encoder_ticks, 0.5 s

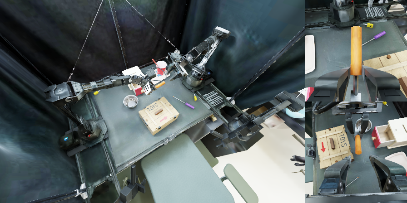R joints 14 -36 36 -25 46 36, -19 -146 270, 12 73 -67, 98 -18 -1, 44. L joints 3 4 13 -22 26 28, -4 -50 200, -13 -73 -67, -98 17 0, 17. Camera -434 216 837, 45 -26 -85, -50 -87 0
2211,1636,2463,1768,2577,2456,44,2086,2088,2199,1803,2346,2366,17

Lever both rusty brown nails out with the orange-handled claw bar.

2201,1658,2455,1769,2566,2446,45,2088,2089,2195,1802,2346,2366,0
